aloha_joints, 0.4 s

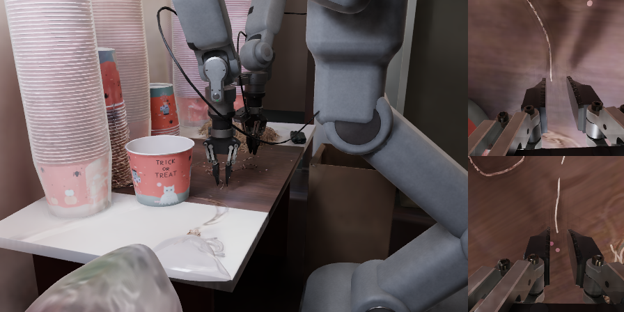R joints -127 -53 49 124 101 -29 14, 283 -203 24, 1 0 -100, 86 -50 1, 18. L joints 131 79 -60 -118 -102 29 -10, 289 85 23, 0 0 -100, -99 -14 0, 18. Camera -46 1098 428, 27 -91 -30, -96 -29 0
[2.280, 1.371, -1.047, -2.066, -1.783, 0.502, -0.170, 0.18, -2.213, -0.929, 0.864, 2.159, 1.768, -0.509, 0.251, 0.18]

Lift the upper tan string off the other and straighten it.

[2.291, 1.385, -1.049, -2.046, -1.786, 0.500, -0.166, 0.18, -2.201, -1.023, 0.820, 2.136, 1.808, -0.439, 0.219, 0.18]
